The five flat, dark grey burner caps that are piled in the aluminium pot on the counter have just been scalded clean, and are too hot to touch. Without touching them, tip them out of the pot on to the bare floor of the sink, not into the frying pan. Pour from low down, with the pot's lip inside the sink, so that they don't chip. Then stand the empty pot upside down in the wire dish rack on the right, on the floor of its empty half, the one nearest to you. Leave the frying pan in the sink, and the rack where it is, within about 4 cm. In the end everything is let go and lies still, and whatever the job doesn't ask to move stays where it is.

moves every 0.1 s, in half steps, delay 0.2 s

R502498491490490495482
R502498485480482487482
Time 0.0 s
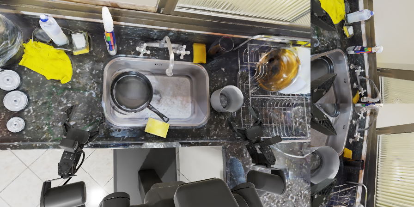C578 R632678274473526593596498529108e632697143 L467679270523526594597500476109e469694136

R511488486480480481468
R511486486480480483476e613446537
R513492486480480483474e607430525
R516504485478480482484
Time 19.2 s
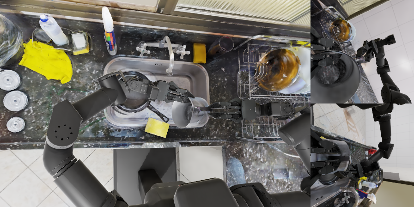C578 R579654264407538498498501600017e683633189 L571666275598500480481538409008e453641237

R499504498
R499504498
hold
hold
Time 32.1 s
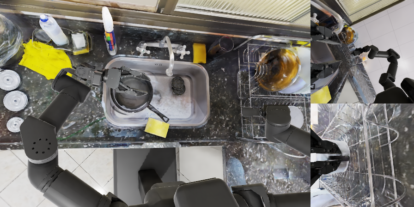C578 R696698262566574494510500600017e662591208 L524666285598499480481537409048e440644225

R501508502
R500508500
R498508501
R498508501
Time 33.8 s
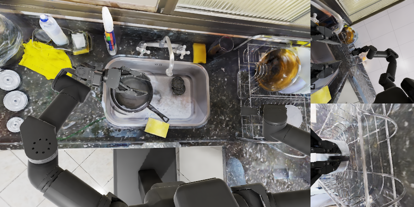C578 R697701263567574495509498600019e663594210 L524666285598499480481537409048e440644225

R499502496500500500510
hold
hold
hold
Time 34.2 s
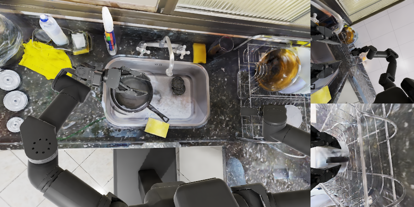C578 R697701263567574495509498600045e663594210 L524666285598499480481537409048e440644225

hold
R482466503
R464434504
R465406510
R474398510
R483390507
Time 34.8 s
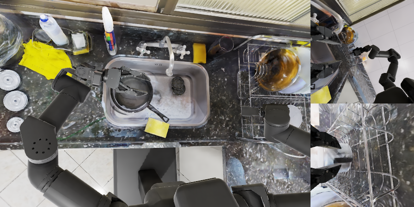C578 R692693262567574494510499600045e660589207 L524666285598499480481537409048e440644225

R485388506
R493430504
R502472506
hold
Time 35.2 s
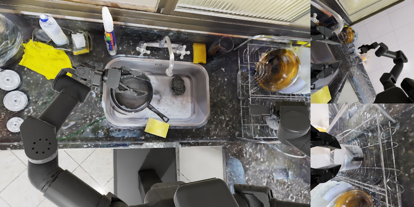C578 R688674263567574495509499600045e654578198 L524666285598499480481537409048e440644225

hold
hold
hold
hold
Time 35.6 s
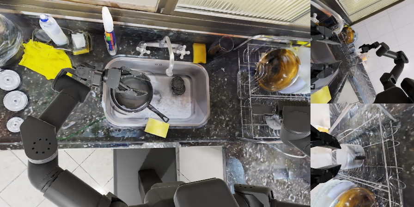C578 R688672263567574495509498600045e654577197 L524666285598499480481537409048e440644225

hold
hold
hold
hold
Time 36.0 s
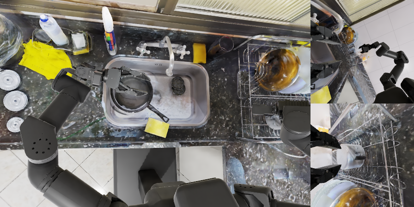C578 R688672263567574495509498600045e654577197 L524666285598499480481537409048e440644225

hold
hold
hold
hold
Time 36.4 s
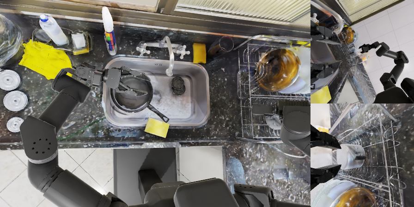C578 R688672263567574495509498600045e654577197 L524666285598499480481537409048e440644225

done
